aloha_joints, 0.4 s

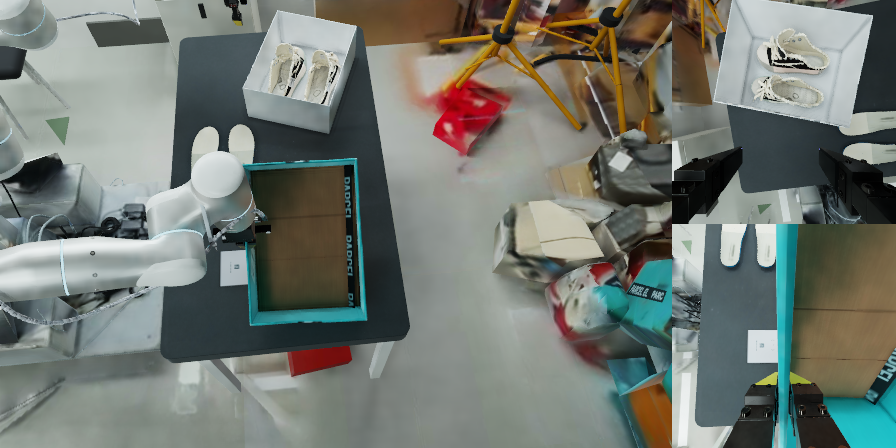R joints -110 80 -12 95 -67 17 11, 755 -362 222, 0 8 -100, 100 1 0, 7. L joints 105 84 -5 97 78 -3 -95, 732 398 295, 0 5 -100, -14 -99 -5, 84. Camera 937 -920 1392, 3 46 -89, 100 -7 0
[1.834, 1.463, -0.089, 1.692, 1.353, -0.044, -1.663, 1.00, -1.917, 1.392, -0.203, 1.658, -1.163, 0.304, 0.184, 0.08]

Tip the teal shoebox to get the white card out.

[1.834, 1.463, -0.089, 1.692, 1.353, -0.044, -1.663, 1.00, -1.976, 1.286, -0.218, 1.621, -1.249, 0.329, 0.273, 0.00]
